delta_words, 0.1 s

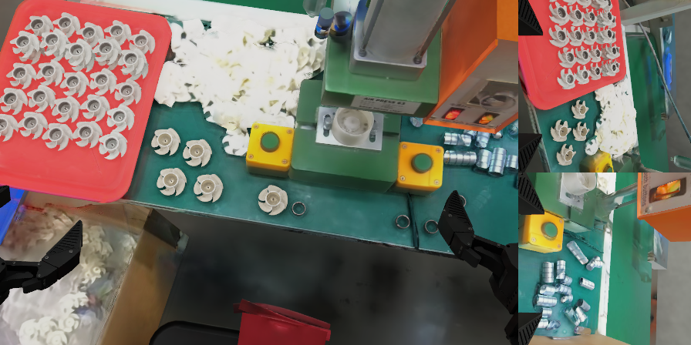R 307 632 174, 2 56 83, 100 2 -3, 108. L -279 650 164, 35 57 75, 91 0 -42, 108. Camera 770, 0 95 30, 100 0 0

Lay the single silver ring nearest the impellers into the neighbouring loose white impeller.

L right 9 down 1 tipnear 1 cw 1 close 40
